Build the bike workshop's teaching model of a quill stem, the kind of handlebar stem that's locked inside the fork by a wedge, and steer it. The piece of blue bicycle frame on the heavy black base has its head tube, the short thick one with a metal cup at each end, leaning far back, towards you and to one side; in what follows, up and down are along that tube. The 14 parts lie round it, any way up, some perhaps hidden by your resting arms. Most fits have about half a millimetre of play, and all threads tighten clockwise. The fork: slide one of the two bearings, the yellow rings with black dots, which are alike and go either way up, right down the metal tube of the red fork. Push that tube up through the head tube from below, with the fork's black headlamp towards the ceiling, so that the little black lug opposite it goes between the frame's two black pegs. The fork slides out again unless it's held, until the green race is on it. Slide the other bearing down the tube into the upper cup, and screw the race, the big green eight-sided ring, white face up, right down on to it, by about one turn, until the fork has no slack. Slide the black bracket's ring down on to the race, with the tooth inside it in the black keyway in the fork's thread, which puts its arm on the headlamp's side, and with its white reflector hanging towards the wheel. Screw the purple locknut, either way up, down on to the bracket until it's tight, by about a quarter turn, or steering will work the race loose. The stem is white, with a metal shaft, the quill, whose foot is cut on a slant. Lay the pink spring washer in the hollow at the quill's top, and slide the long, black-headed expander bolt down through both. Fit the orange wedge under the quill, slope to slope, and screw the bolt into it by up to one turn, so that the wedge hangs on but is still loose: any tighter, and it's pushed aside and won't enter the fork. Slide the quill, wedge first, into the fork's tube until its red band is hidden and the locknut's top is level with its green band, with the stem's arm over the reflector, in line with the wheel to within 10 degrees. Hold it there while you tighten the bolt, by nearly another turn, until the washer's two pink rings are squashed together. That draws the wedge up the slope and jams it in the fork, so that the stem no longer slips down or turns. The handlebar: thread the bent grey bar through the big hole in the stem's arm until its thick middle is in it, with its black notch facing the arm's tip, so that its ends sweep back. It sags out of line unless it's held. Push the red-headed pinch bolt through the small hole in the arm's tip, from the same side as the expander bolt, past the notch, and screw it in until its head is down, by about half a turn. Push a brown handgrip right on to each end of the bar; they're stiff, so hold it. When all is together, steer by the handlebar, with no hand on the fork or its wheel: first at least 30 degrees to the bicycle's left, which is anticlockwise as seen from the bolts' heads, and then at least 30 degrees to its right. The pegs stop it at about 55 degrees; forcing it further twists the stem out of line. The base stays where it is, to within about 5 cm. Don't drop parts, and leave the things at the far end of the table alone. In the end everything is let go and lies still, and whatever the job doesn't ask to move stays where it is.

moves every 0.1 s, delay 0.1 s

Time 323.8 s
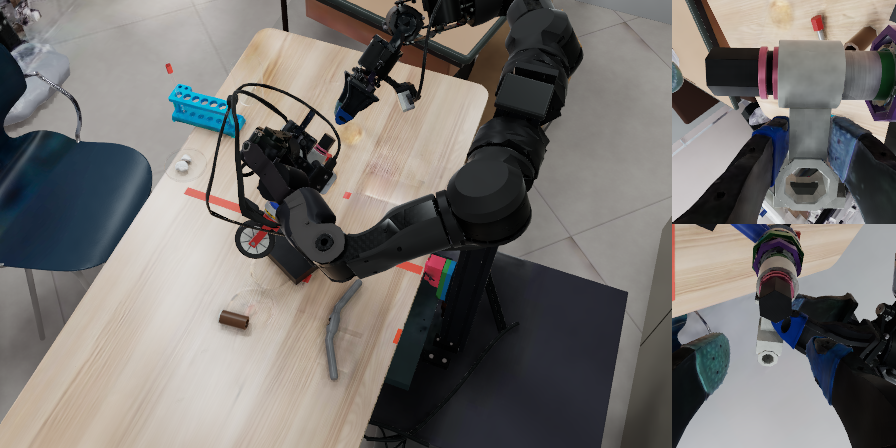C556 R499739466443565449507442419043e579704512 L484749458525574563443564448020e499709379

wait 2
R497505494
R494510489
R496508490
R495507494500500501500
R493507495
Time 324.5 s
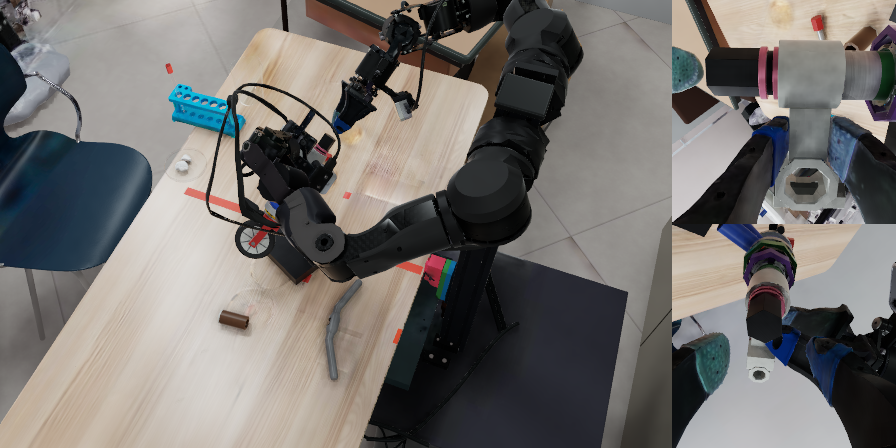C556 R497742463443564449508442419043e576706512 L484749458525574563443564448020e499709379

R495508493
R497505496
R497504498
R495505498
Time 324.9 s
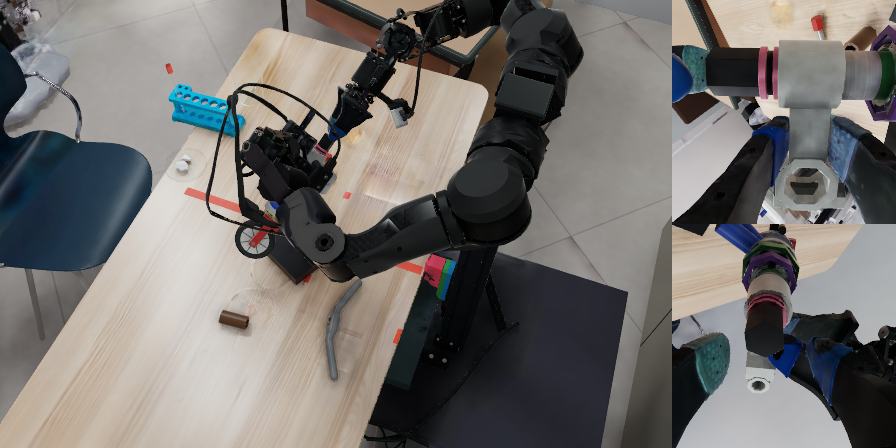C556 R496744461443564448508442419043e574708511 L484749458525574563443564448020e499709379

R495505496
R496504497
R497504498
R497504498
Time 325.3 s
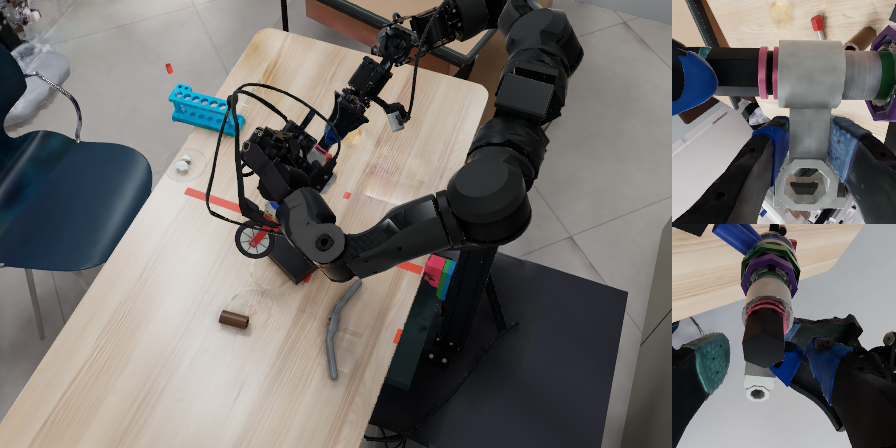C556 R494746460443564449508442419043e573709511 L484749458525574563443564448020e499709379

R498503498
R499501499
R499501500500500500460
R499501500500500500460
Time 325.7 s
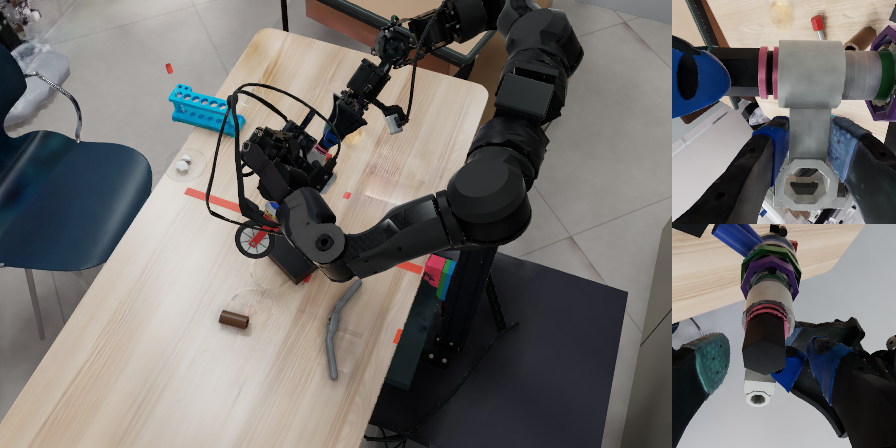C556 R494746459443564448508442419035e572710510 L484749458525574563443564448020e499709379

R499501500500500500472
R500500500500500500480
R500500500500500500480
R500500500500500500480
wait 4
R501499501498502498490
R502498501496504496490
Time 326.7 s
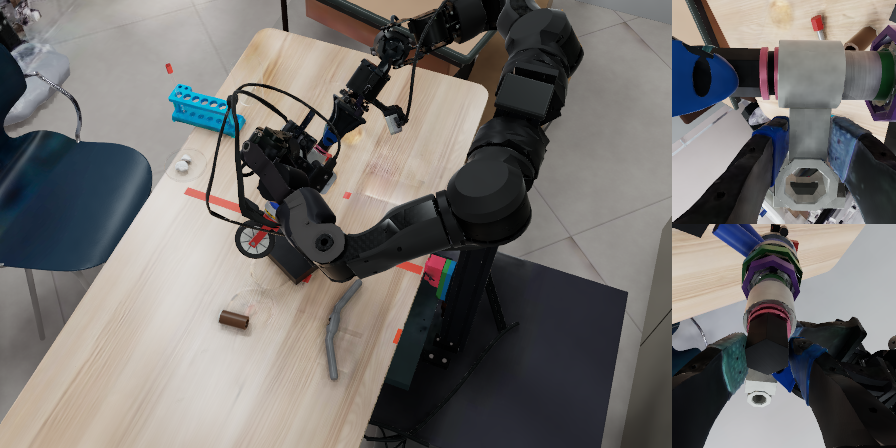C556 R494746459443564448507441419021e572710510 L484749458525574563443564448020e499709379

R501499501489512490490
R501499501483519484490
R500500500480524481490
R500500500478526479490
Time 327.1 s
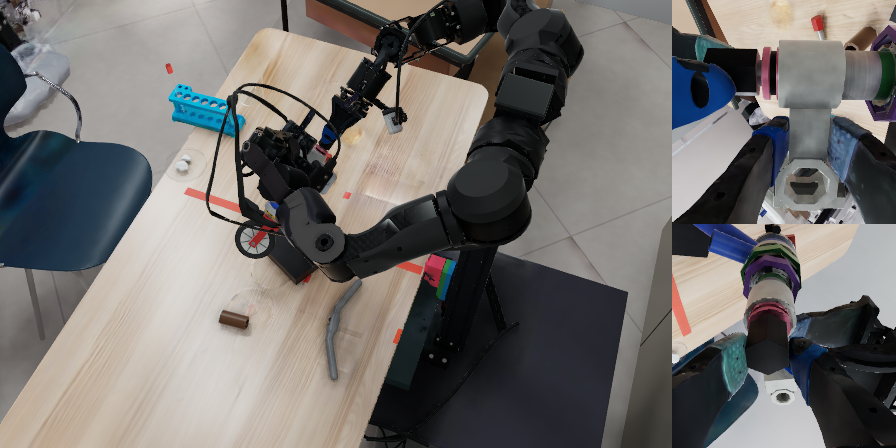C556 R494746459443564449474427437021e573712509 L484749458525574563443564448020e499709379

R500500500477527479490
R500500501477527478490
R500501501477527478490
R500500501477526479490
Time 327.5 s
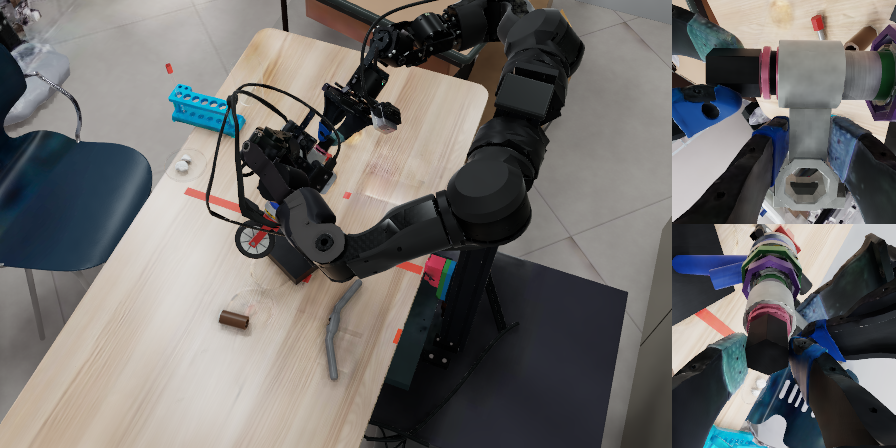C556 R494747459443565449433428484021e573715508 L484749458525574563443564448020e499709379

R501500501477526479490
R501500501477526479490
R501500500478526479490
R500500500478527478490e499497502
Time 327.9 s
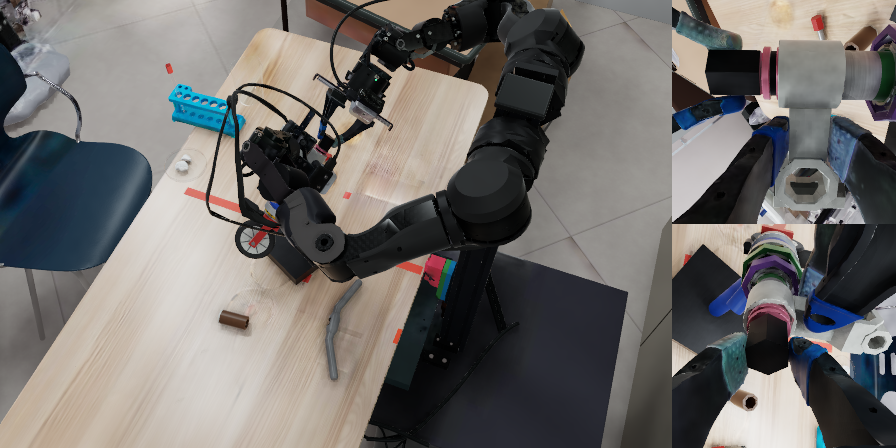C556 R494747459443565449418456536021e573715508 L484749458525574563443564448020e499709379

R500500501478527478490e499495502
R501500501478526479490
R501500501477526479490
R500500501477526479490
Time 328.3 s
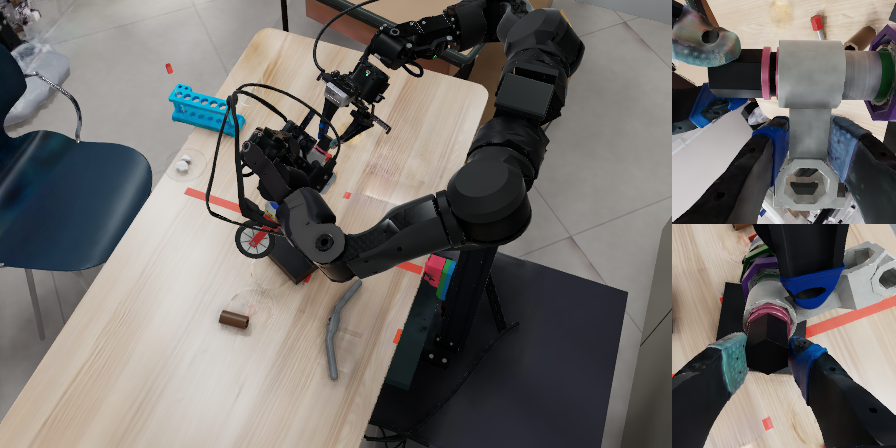C556 R495747459444565449434501575021e573716508 L484749458525574563443564448020e499709379

R500500501477526479490
R500500500477526479490
R500500500477527478490
R500500500477527478490e502523485
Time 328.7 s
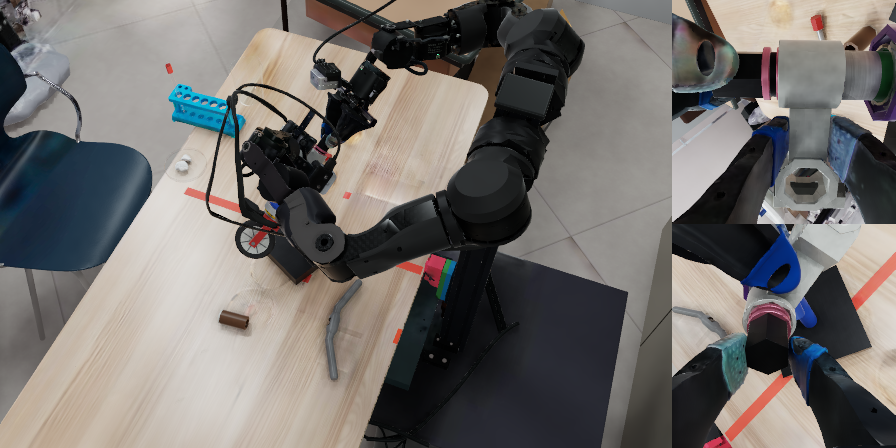C556 R495747459444566449468539586021e573718506 L484749458525574563443564448020e499709379

R501500500476527479490e503532477
R500499500475528479490
R499499500476528479490
R499499500476528479490
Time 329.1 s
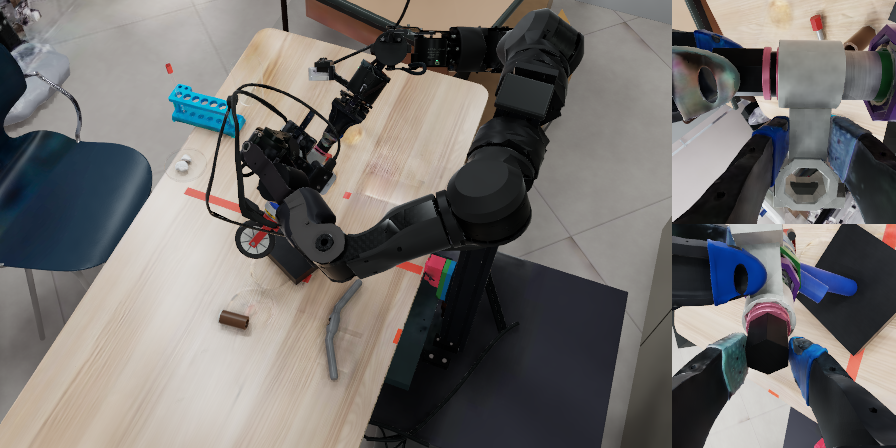C556 R495747458445566449518569570021e574728498 L484749458525574563443563448020e499709379

R499499501485516488490
R499498501495506496490
R499499501
hold
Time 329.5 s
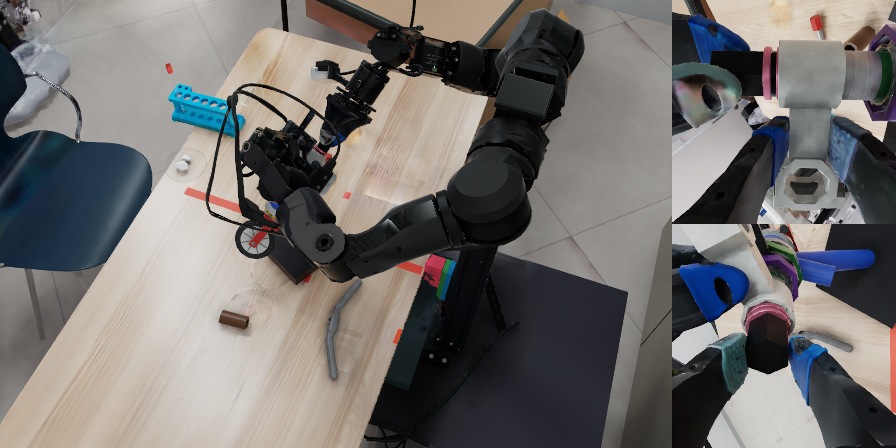C556 R495747458445565447538575553021e573735491 L484749458525574563443563448020e499709379

R499498501e503492513
R499498501e507486524
R499498500e507486525
Re507486524
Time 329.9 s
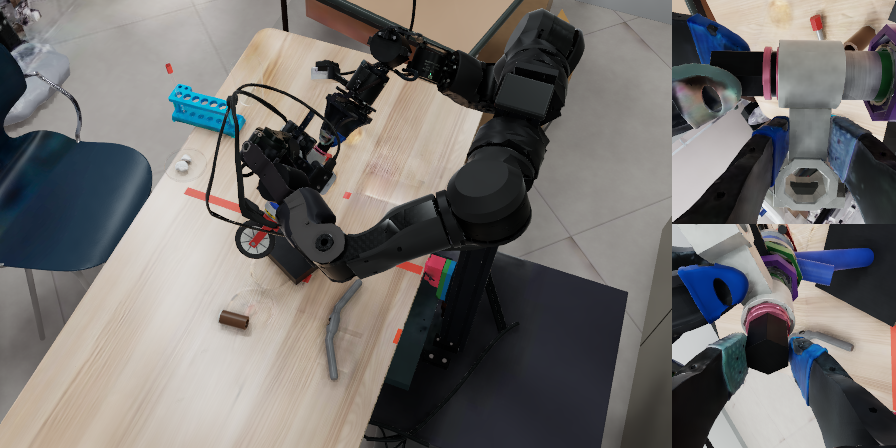C556 R495747458445565448540575552021e572738485 L484749458525574563443564448020e499709379

Re507486525
Re507485526
Re508484527
Re508484528
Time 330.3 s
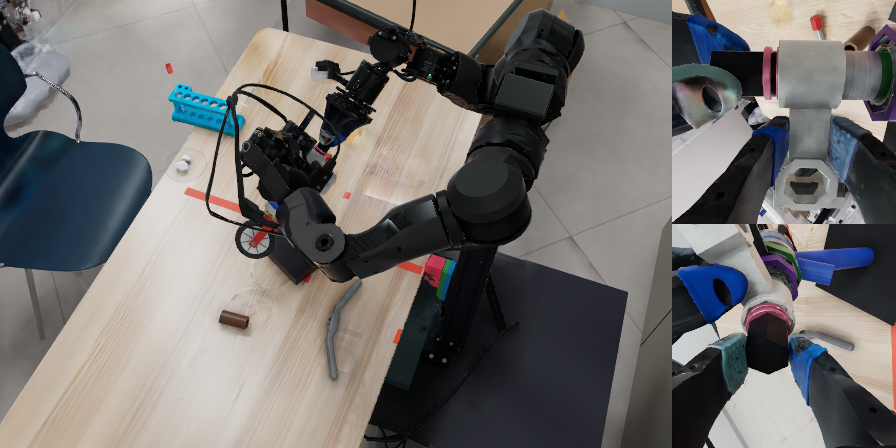C556 R495747458445566448541575552021e571738484 L484749458525574563443564448020e499709379

Re508484529
Re508484529
R500499501500500500515
R501499501500500500515
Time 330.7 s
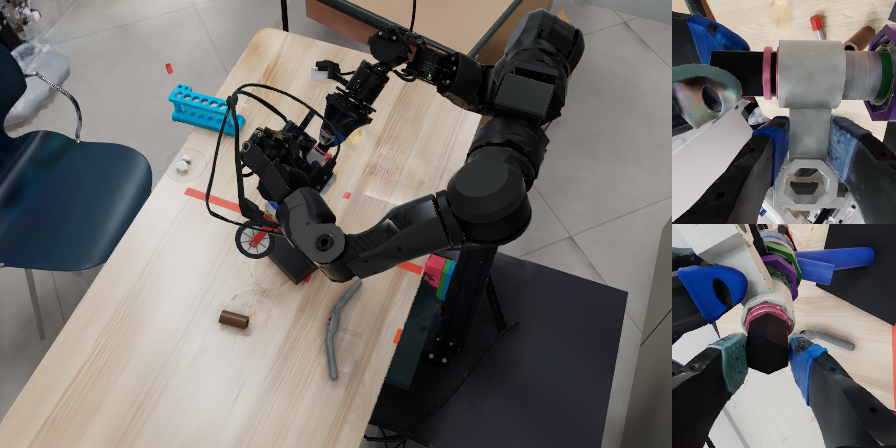C556 R495747458445566448541575552022e572738484 L484749458525574563443564448020e499709379

R500499501513485512511
R501500498525469523500
R502502498530465526500
R501501498531465526500
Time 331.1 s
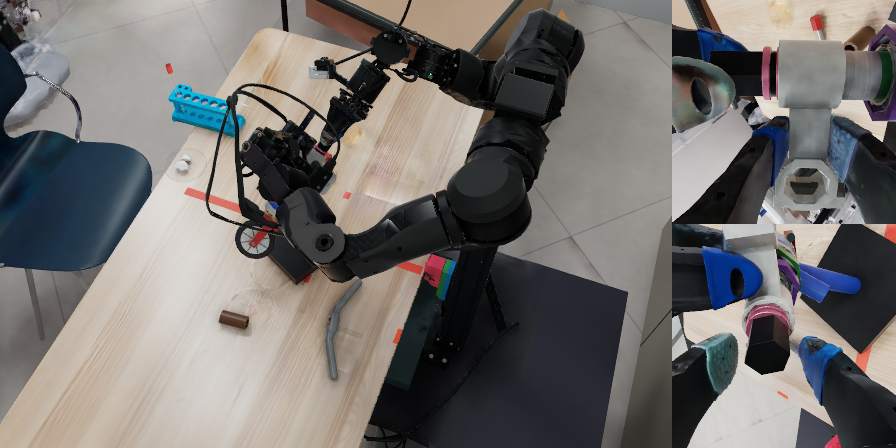C556 R495747459444565448508566575034e572737487 L484749458525574563443564448020e499709379

R501502498531465526500
R501502498530465526500e502486519
R502502498530465525500e502486518
R502502499531465525500
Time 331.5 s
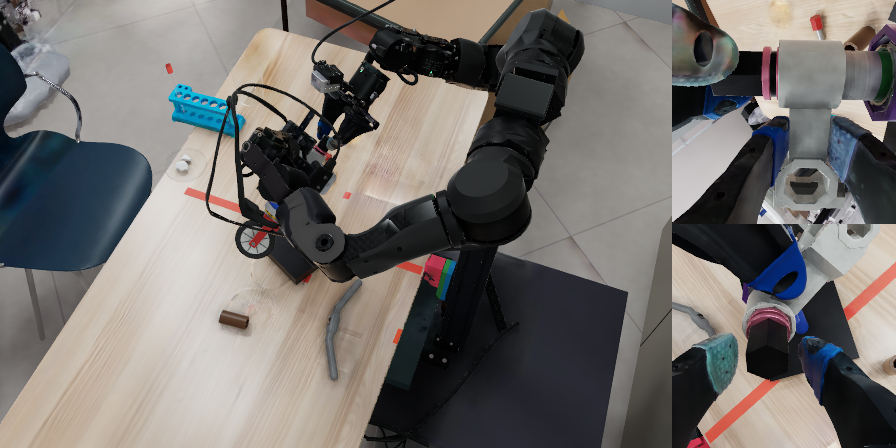C556 R494747459443565449448519583034e574732494 L484749458525574563443564448020e499709379

R502502499530465526500
R502503499530465526500
R502503500530466525500e498453538
R504505503532466524500
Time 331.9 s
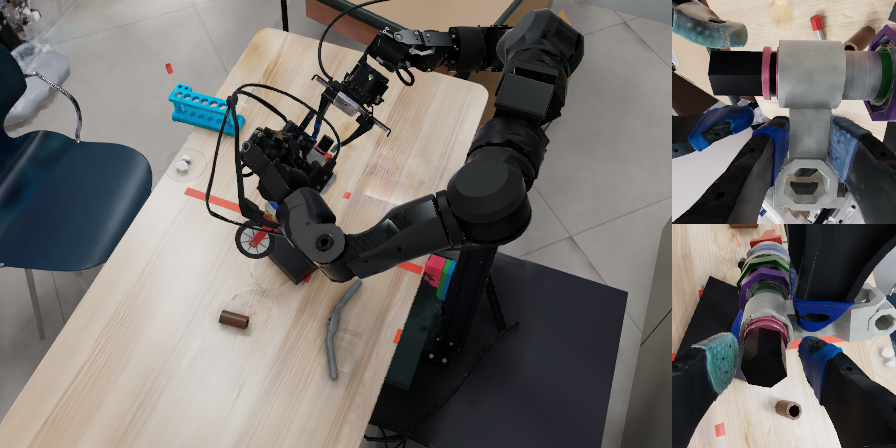C556 R493747458442563448419454535034e573723502 L484749458525574563443564448020e499709379

R505505503532466524500
R504505501531466524500
R503503502527471521500
R502502501522476518500
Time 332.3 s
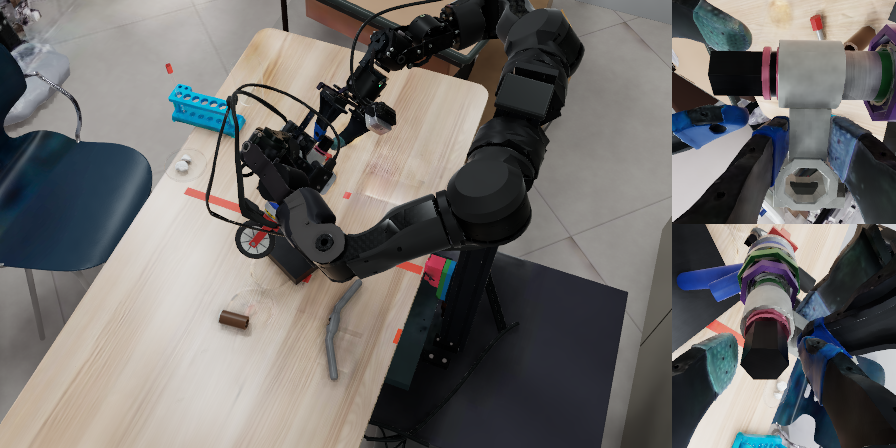C556 R494747458443564449441424472034e572713509 L484749458525574563443564448020e499709379

R502502502516483512500
R502503502511489507500
R501502502506495504500
R501502502
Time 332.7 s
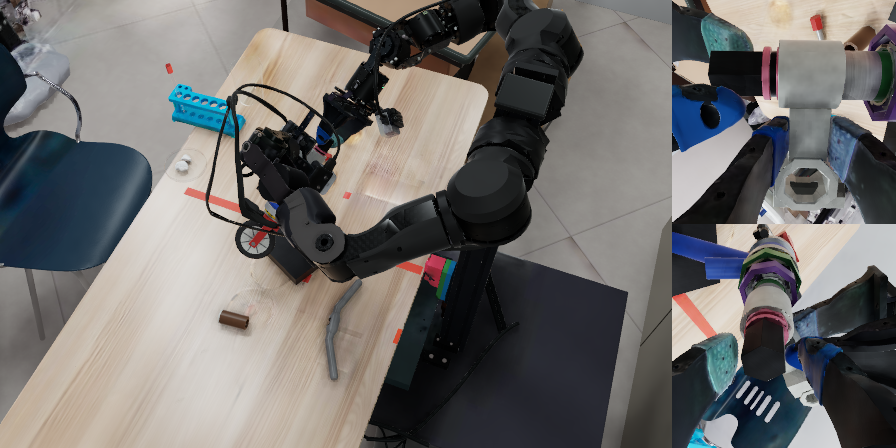C556 R493747458443564449459424450034e571710510 L484749458525574563443564448020e499709379

R501502502501500499466
R501502502501500499466
R500501502500500500479
R500501501500500500480
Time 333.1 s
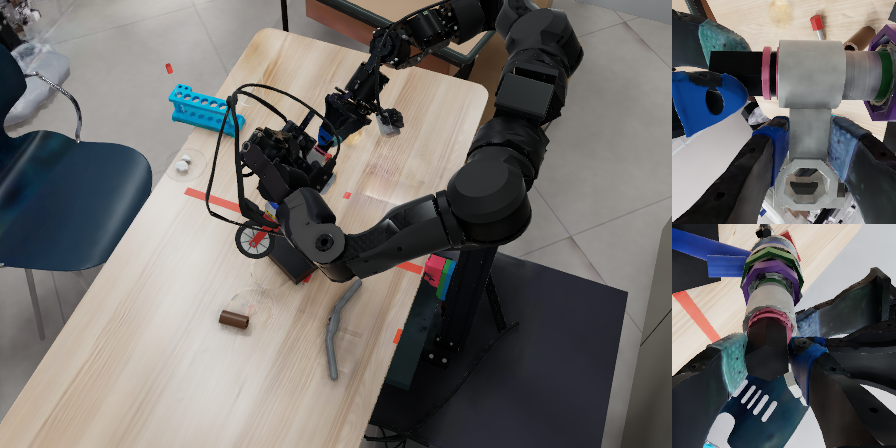C556 R494747459443564449460424449021e571709510 L484749458525574563443564448020e499709379

R501501501500500499479
hold
hold
hold
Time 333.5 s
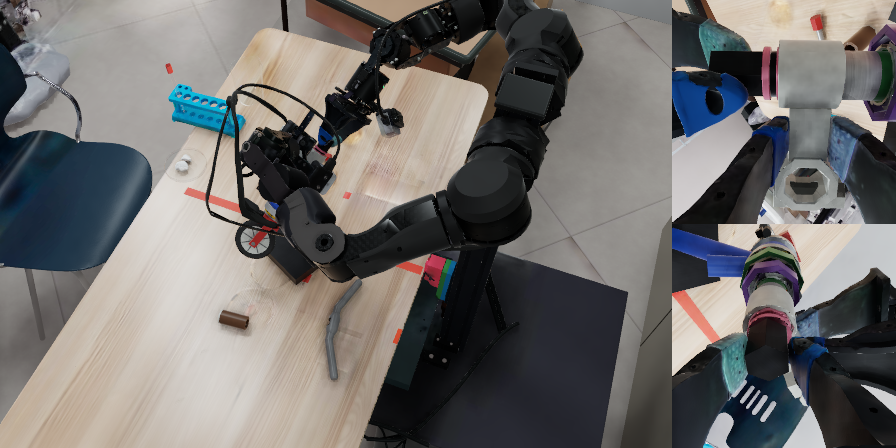C556 R494747459443564449460424449021e571709510 L484749458525574563443564448020e499709379

hold
R500501501498503498490
R500500501496505496490
R500500501493508494490
R500500501491511492490
R499500501488515489490
